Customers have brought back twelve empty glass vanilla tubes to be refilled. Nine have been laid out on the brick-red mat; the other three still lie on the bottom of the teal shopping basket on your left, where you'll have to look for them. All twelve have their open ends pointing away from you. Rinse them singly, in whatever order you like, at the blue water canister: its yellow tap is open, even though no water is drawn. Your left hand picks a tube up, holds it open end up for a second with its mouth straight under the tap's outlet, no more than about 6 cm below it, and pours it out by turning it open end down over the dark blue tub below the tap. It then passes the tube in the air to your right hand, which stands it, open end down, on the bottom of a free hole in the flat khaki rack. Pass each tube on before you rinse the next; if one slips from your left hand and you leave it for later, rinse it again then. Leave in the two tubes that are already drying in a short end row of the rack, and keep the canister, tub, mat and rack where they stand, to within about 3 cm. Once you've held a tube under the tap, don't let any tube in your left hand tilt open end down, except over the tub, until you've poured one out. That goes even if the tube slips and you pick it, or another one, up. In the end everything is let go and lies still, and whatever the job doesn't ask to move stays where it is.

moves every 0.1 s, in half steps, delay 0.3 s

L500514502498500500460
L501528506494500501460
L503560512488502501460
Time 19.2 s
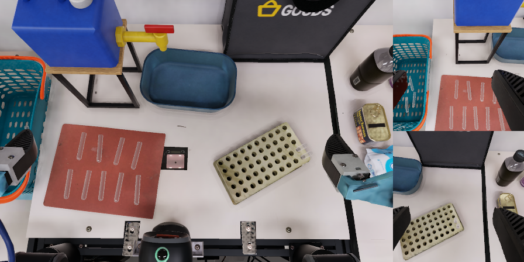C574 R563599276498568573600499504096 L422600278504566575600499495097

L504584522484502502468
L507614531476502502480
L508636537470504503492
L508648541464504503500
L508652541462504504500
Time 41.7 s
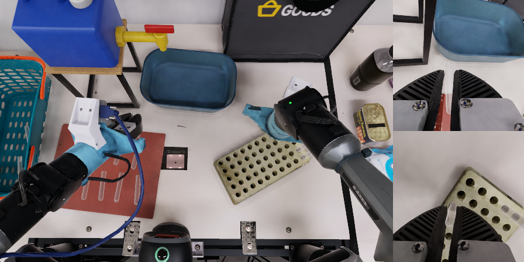C574 R546662296510598515589498455009 L469647302543554572590467471009

R500504504 L530468606562466518492
R498504504 L517470611556458521492
R498504502 L510474604550456521492
R498506502 L501482576538464517492
R498504504 L497490553525472512492
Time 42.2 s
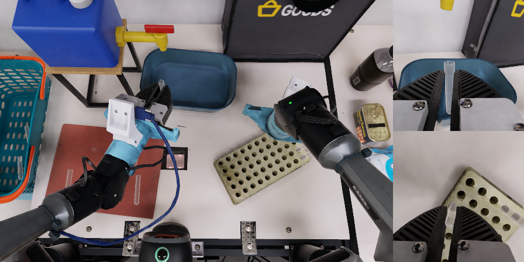C574 R546662296510598515589498455009 L481639321532517593595488470009

R498504504 L494498527513482507492
R498504504 L497502510506490501492
R500506504 L496504502
R500504504 L498506500
R500504502 L498506498
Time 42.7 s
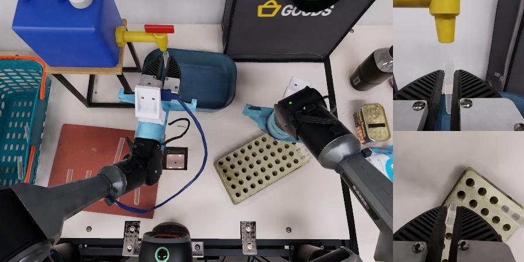C574 R546662296510598515589498455009 L482636332515502599599501485009

R498504502 L498506498
R498504502 L498506498
R500504502 L498506498
R500504502 L498506500
R500506502 L498506500
R500504502 L498504500
R500504502
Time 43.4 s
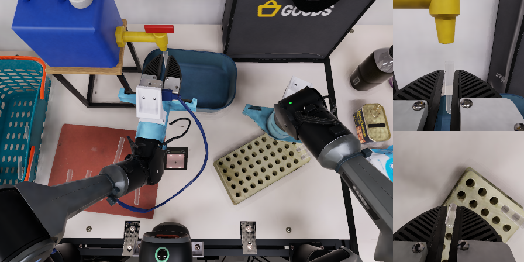C574 R546662296510598516589498455009 L482636332515501599599502485009

R500504502
R498504502502498500517
R500504502502498500517
R500504502502498500513
hold
hold
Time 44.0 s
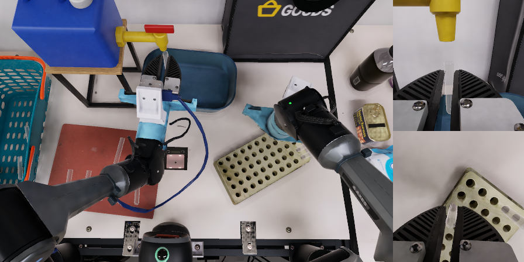C574 R546662296510598516589498455023 L482636332514501599599502486009

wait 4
R500492500
R500486500
R498470498
R498454496500498502500
R493434493506488501505
R487424485508478503505
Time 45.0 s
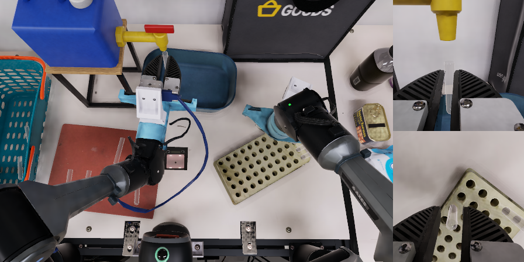C574 R547662296511598517589498455024 L482636332514501599599501486009

R478420476514462503500 L504500500500500496492
R473418470518450504500 L508500499497502492492
R467420465526440504500 L528502495491504469492
R466426459528434501500 L548504493485506447492
R464428459532432499500 L567508490474508414492
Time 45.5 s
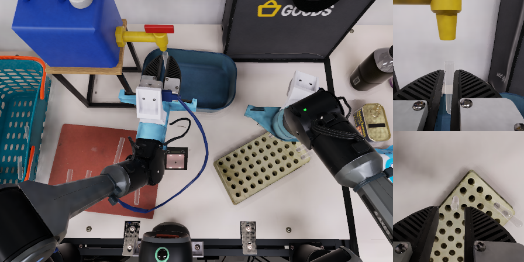C574 R545648294506596526596502471029 L482637332514501599599500486009

R460428464534432501500 L577510489466510391492
R459432468532440503500 L571508491460506373492
R457436472531446505500 L562502492455502368492
R456444480523456508500 L546498494453496366492
R454450484517464512500 L534496495453494366492
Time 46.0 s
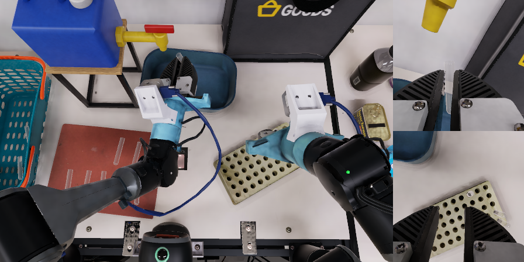C574 R539633286489588545599503517029 L494636330519506598581442488009

R451454491512470517500 L518486498453488364492
R449452495510476519500 L508478501453486364492
R450450499510478521500 L500474504453482364492
R452448501510480521500 L496474504453480366492
R452448501510478521500 L493476507453476368492
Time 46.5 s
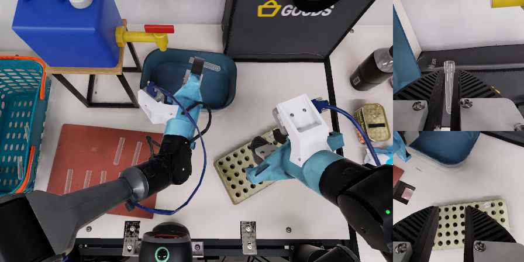C574 R530626282472583549591507541029 L501636329521517596499402518009

R450446501510478521500 L491476507455476368492
R450446501510478521500 L493478507461478385492
R450448503510480521500 L494478505467482403492
R452450503510480521500 L498482502478488436492
R452452503512480521500 L500484500486494459492
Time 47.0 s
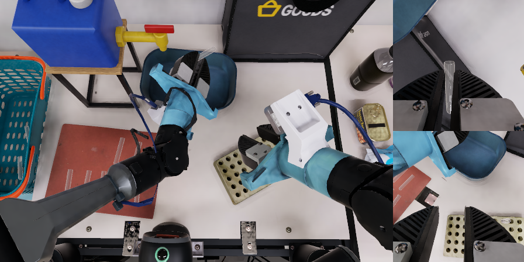C574 R522618282455576547583515554029 L500632330523526594419451533009

R452452503512480521500 L498486482495506486492
R452452505512480521500 L495484464500516502492
R454462506512482517500 L489484425508534521492
R457470508509486515500 L488484395515548535492
R461484512507490511500 L489484366524562544492
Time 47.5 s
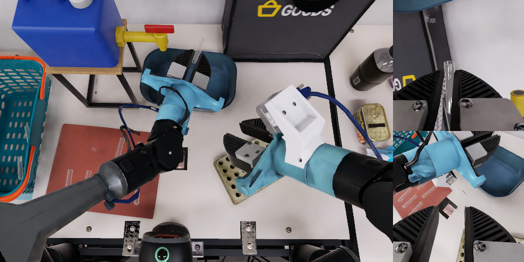C574 R513612281440568543572522565029 L499630329525528592408479532009

R465494513507494509500 L496482348531570547492
R469502511505496508500 L502484353530566543492
R473510509503498506500 L505488367530560537492
R479510508 L507492403525544528492
R484506505 L505496429520532522492
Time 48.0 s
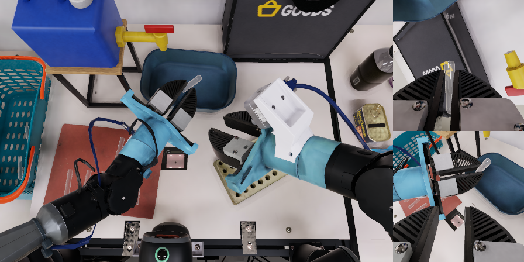C574 R507610283434562543567523571029 L495626304552525582434451557009

R488498503 L502500460511518513492
R490496501 L500502476505510510492
R492494501 L499504488503506508492
R492494501 L499506490503506506492
R492496501 L499506492502504504492
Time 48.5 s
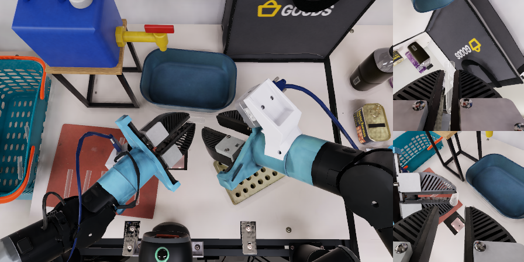C574 R505612284434562543567523571029 L496625291564523573451438562009

R492496501 L499504492
R492494501 L497502494
R494494501 L498502496
R494496501 L498502496
R494494501 L498502496
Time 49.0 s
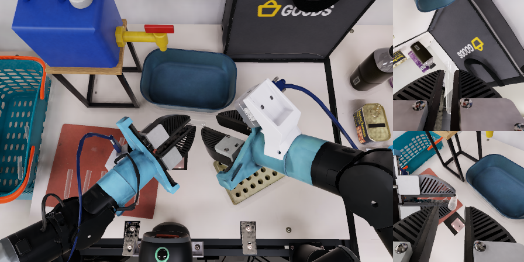C574 R505612284434562543567523571029 L496625291565523572453438563009

R494494501 L498502496
R494494499 L498502496
R494494499 L498500496
R494496501
R494494501
R494494501
R494494501
R494494501
R494494501
R494496501
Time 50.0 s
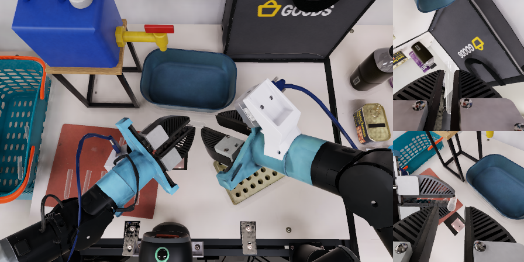C574 R505612284434562543567523571029 L496625290565523572454437562009

R496496500
R498496500
hold
hold
R494502503
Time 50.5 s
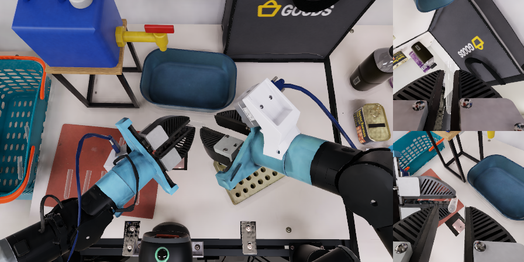C574 R505612284433561542566524571029 L496625290566523572454437562009

R490506505
R483516510
R479528514
R477534514
R475534514
R481526510
R487520507
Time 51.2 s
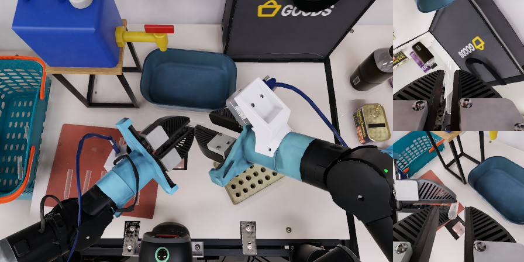C574 R501615286433561542566524571029 L496625290566523572454437562009

R492512505
R496506502
R498504500500500498471
R500504498500500498471
R500504500500500500483
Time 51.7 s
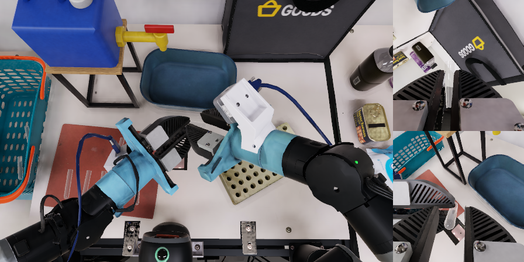C574 R499619288433561542566524571029 L496625290566523572454437562009

R502502500500500500490
R502502500500500500491
R502502500500500500491
hold
hold
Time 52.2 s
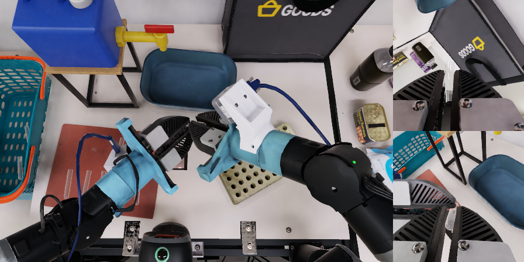C574 R498619288433561542566523571009 L496625290566523572454437562009

hold
hold
L500500500500500500524
L500498500500500500524
L500498500500500500518
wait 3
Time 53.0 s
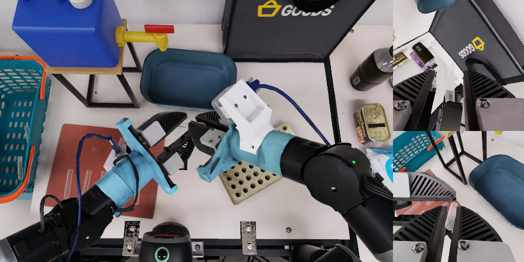C574 R498619288432560542566524572009 L495625290566523572454436562031

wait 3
R510496501498502498491 L493498495500500502500
R522494502 L487498489
R555500505487516495491 L468508483506504518500
R581502506479526490491 L454524478511508533500
R613520505462550483491 L438548480518518563500
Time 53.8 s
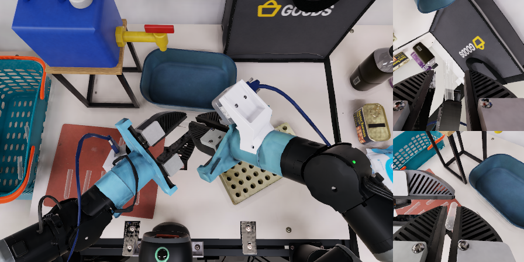C574 R499620288433562541566524571009 L495624290566523572455435562031

R635538503452570476491 L427566489526524582500
R653554502449590469491 L423580493527534598500
R661562503450602463491 L421588497526540608500
R655572501454606462491 L420588500521550613500
R643584501458606462491 L420580502517556613500
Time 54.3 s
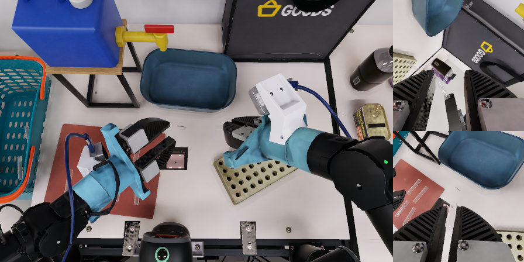C574 R521626288457580542589528537009 L483631287562539568492417555031

R610594498465588471491 L422578501506566610500
R586598496468570481491 L420586502496570611500
R554588495477546490491 L416588500484580610500
R534574499486528497491 L414588500474586607500
R516548504494514499491 L420582502463582592500
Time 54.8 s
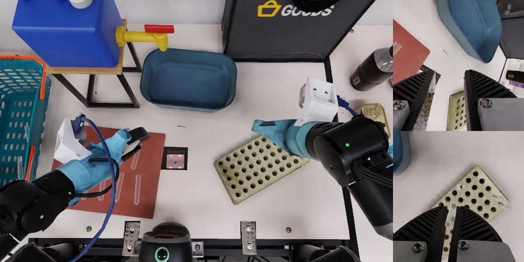C574 R547643287503596528594507467009 L467647287542575551571437533031

R509530509500506500491 L426578503455576579500
R505516508 L444566505457554554500
R505508506 L459556508459538538500
R504504504 L474540506470518521500
R504504504 L484528505479508512500
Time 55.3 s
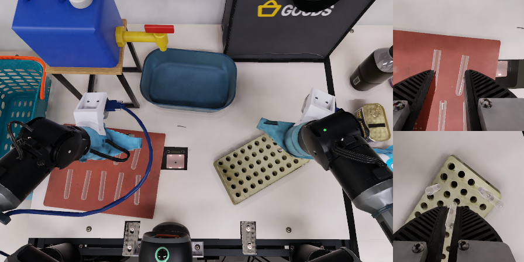C574 R551653286507598521590503457009 L452661288508598516599493489031

R502504504 L490516501488502505500
R502504504 L494510499492500503500
R502504504 L494508497
R502504504 L496508496
R502504504 L496508496
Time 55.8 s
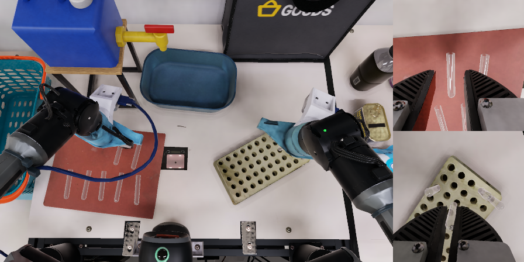C574 R551653287507598521590503457009 L450666290501600504598499481031

R502504502 L496508496
R504502502 L496508496
L498508496
L498508496
L498506496
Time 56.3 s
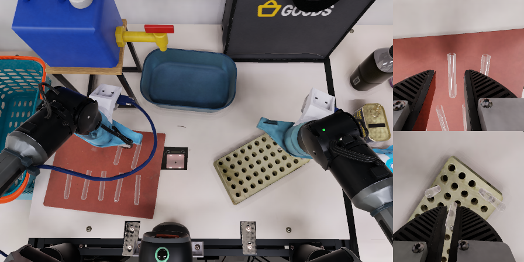C574 R551654287507598521590503456009 L450666290501600503598499481031

L498504498
L498504498
L498504498
L498506498
L498506498
L500504498
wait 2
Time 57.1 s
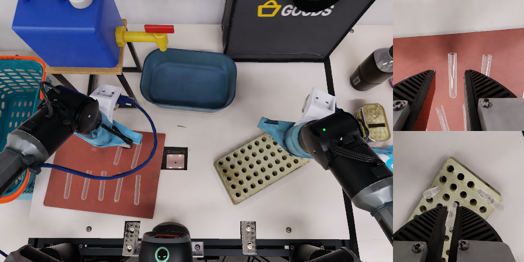C574 R551654287507597521590503456009 L449666290501600502598500481031

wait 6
R500504500498500498491 L500506500
R502508500 L500512500
R502510500496502498491 L502522500
R500512498494502499491 L502534498
R500514498494500499491 L502538500
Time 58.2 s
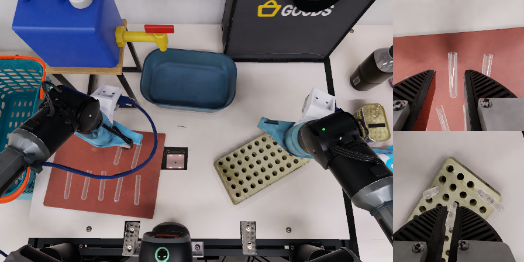C574 R552655287508598520590502456009 L449667289500600501598500481031

R500514498494500499491 L502538500
R500516500 L502530502
R498520504498500502491 L502522502
R500524502 L502516500502498500469
R500528500501500506491 L502512500502498500469
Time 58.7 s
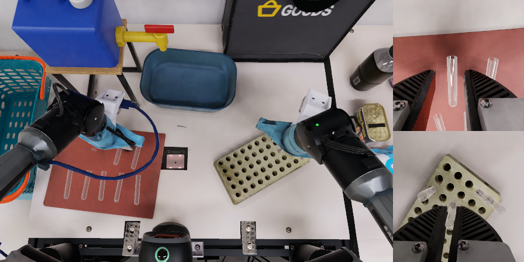C574 R552658287509598517590499456009 L449673289500600500598500481031

R498520498 L500510500502500500482
R498510498 L502508498502500500492
R496504498 L502508498502500500492
R496502496 L502508498502500500492
R496502496 L502500498
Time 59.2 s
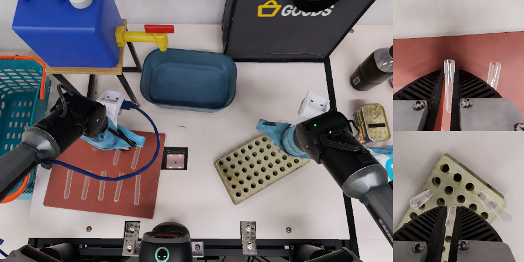C574 R552662287508598517589501455009 L449674289500600500598500482009

R496500496 L502494500
R496500496 L511470505514502499492
R496500496 L519448510528502499492
R496500496 L536422523553502487492
R496500496 L549406533570500477492
R496500496 L564404542580500454492
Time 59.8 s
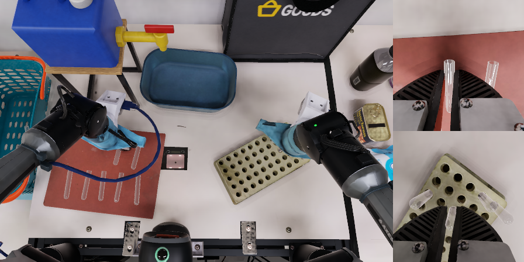C574 R552662287507598517589501455009 L451671289500600505598501482009

R496500498 L575406549583502438492
L577414549582506432492
L579416549580508432492
L578422543573508443492
L555436533555504465492
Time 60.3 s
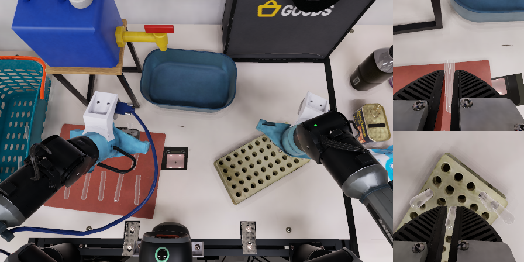C574 R552662287507598517589501455009 L462656297526581552596484478009

L546432538558500476492
L540442557561490490492
L543444570568486496492
L531448595567474510492
L521450611566466516492
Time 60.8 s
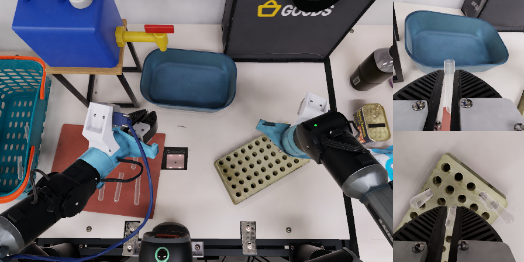C574 R552662287507598517590501456009 L475645304546544577589470465009

L515450611558460521492
L508454604554458519492
L503462576542466516492
L499470554531474511492
L497476528519484506492
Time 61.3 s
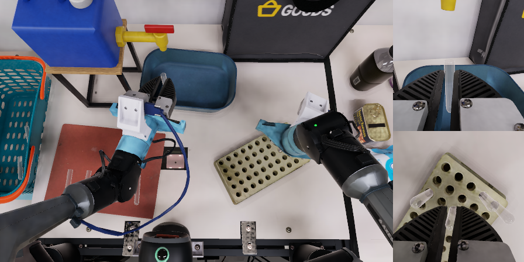C574 R552662287507598517590501456009 L482640325525514596597493475009

L495480515512490503492
L496482504508496501492
L498484502506498501492
L498484502
L498486502
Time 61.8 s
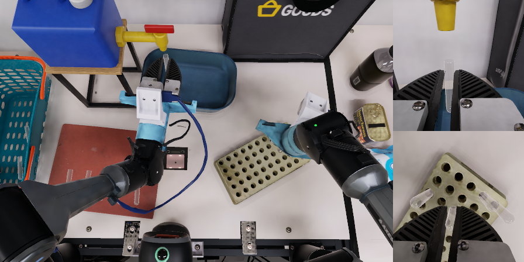C574 R552662287507598517590501456009 L482639332515504599599501485009

L498484502
L498484502
L498486502
L498484502
L498484502
L498484502
L498486502
R500500500500500500517 L498486502
R500500498500500500517 L498486502
R502500500500500500513 L498486502
L498486502
L498488500
L498490500
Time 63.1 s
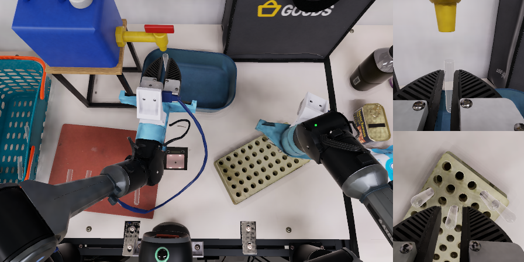C574 R552662287506598517589502455024 L482638332515503599599502485009

L498490500
L500490500
L500490500
R502492500 L500490500
R500484498 L500492500
R498466496502496498500 L500490500
R496448498504492500500 L500492500
R487428495512480501505 L504494500499500494492
R481418492516466500505 L508494499499500490492
R469414487526448502500 L528496497493502467492
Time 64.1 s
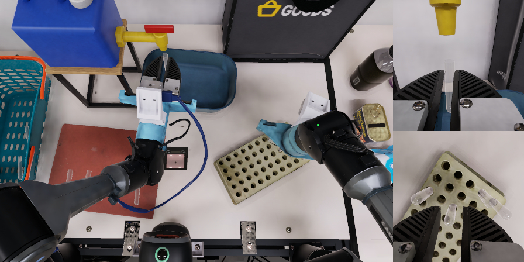C574 R552658287507598517590502456024 L482638332515502599599502485009

R460412484532436501500 L546500494487506445492
R456412482538428498500 L565506490475508410492
R454416478540424496500 L575512489465508389492
R454426478538430496500 L569508489458504371492
R450430485538436498500 L559504490455502366492
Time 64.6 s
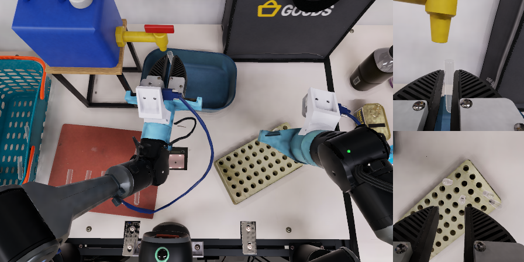C574 R547641284497594535599507490029 L488636331517502599596476484009

R449438491530448503500 L543500492453496364492
R447444497525458508500 L532496495451492362492
R446452501517468512500 L518488498451488362492
R442450505514474517500 L508480501453484362492
R443450509512476519500 L500478502453480362492
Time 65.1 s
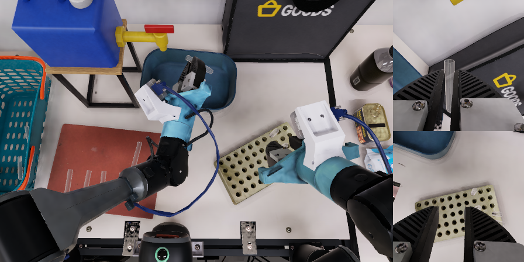C574 R539629280480585549595503532029 L500637330521513597538407504009

R443450509510478521500 L494478505453478362492
R445452511510478521500 L490478505453476364492
R445454511510480519500 L491478507453474366492
R445456513510480519500 L492480505459478383492
R445456513512480519500 L494482505464480401492
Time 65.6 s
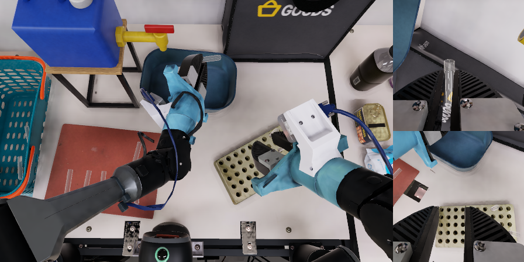C574 R528621280462579548587512549029 L501633330523523595445422532009

R447456513512480519500 L496486502476488434492
R447454513512482519500 L498490500484492457492
R447454513512482519500 L496490482495504484492
R447454513512482519500 L495488464500514500492
R451462513512484517500 L489488425508532519492
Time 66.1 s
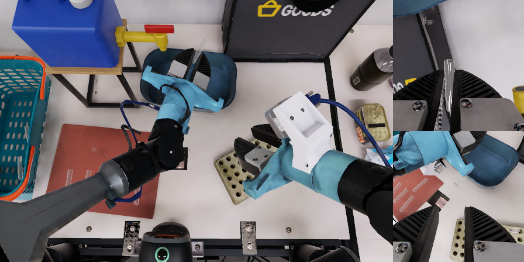C574 R518615280447572545577519561029 L499631331524528593408476531009

R453468514510486517500 L488488393515548533492
R457482516507490513500 L489486364522560542492
R460494518507494509500 L498486348526568544492
R466502519507498507500 L502486355530564539492
R472510519504500504500 L505490367529558535492
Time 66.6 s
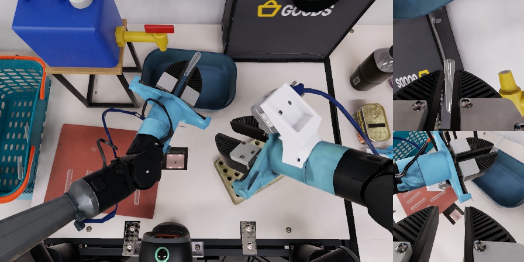C574 R510610281435564541567523571029 L495628316539527588420463547009

R479514514 L507494401523544526492
R483512512 L505498427516532519492
R491506507 L502502460509518511492
R495502507 L502506478503508506492
R497500506 L501506488
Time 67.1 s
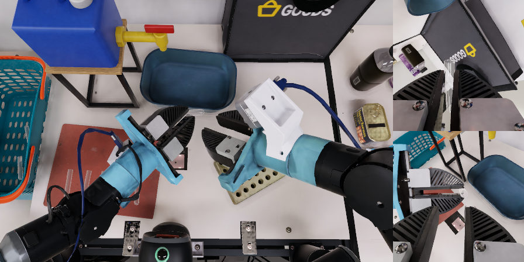C574 R505612284433562542566523572029 L495625293563523574450439562009

R497500506 L499506492
R497500506 L497506494
R497500506 L497506494
R497500506 L497506494
R496500504 L497506494
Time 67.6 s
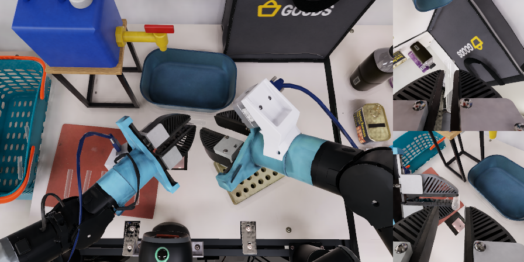C574 R505612284433562542566523572029 L496625291565523572453437562009

L497506494
L497506494
L497506494
L497506494
L495506494
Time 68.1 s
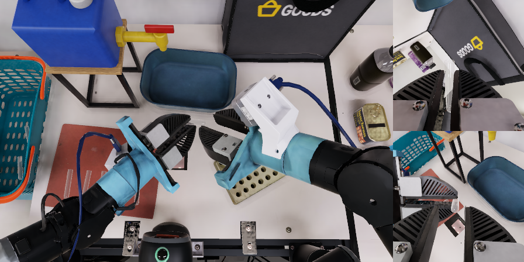C574 R504612285433561542566523572029 L496625291565523572453437562009

L498504496
L498504496
L500504498
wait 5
R496506502
R492510505
R485520509
R479528512
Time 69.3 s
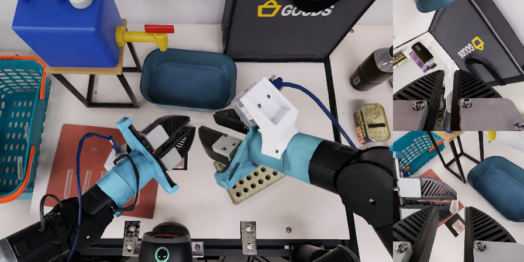C574 R504612285433561542566523572029 L496625290565524572454437562009

R475532514
R473532515
R477522510
R483514508
R490504503
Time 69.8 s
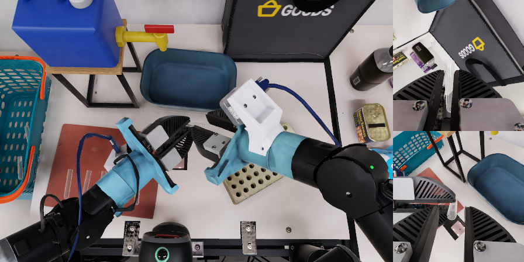C574 R500618287434562542566523571029 L496625290565524572454437563009

R494500501
R496498500500498502471
R496496500500498502471
R498496500500498502484
R498496498500500502491
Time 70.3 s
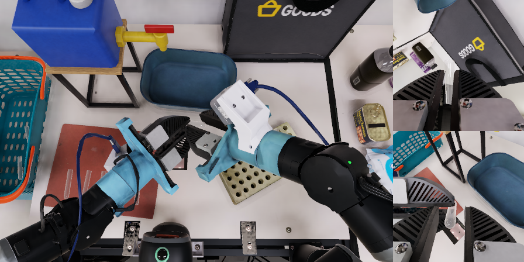C574 R498620288434562542566522571016 L496625290565524572454437563009

R498496498500500502491
R498496498500500502491
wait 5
L500498500500502500524
L500498500500500500524
L500498500500500500518
hold
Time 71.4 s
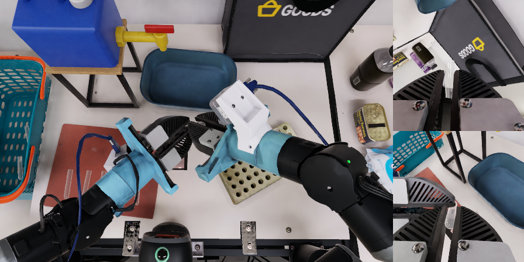C574 R498620288433561542566523571009 L496626290566524572455437563014

L498496502
L498496502
L498496502
L498496502
L498496502
